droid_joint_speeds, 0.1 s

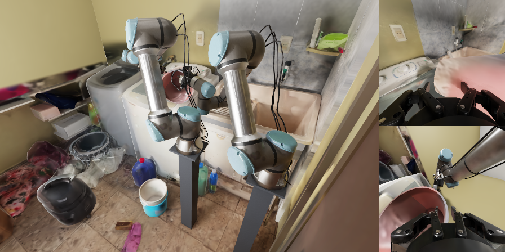R joints 141 -56 115 -241 -79 108, 297 450 1084, 47 88 4, 25 -18 95, 40. L joints 146 -65 91 -104 -153 -71, 420 652 1031, 69 -57 -45, -67 -74 -8, 87. Camera -656 -177 1442, 71 42 -56, 51 -86 0

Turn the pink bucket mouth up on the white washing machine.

[-0.03, 0.03, -0.06, 0.03, 0.03, 0.00, 0.54, 0.00, 0.00, 0.00, 0.00, 0.00, 0.00, 0.00]
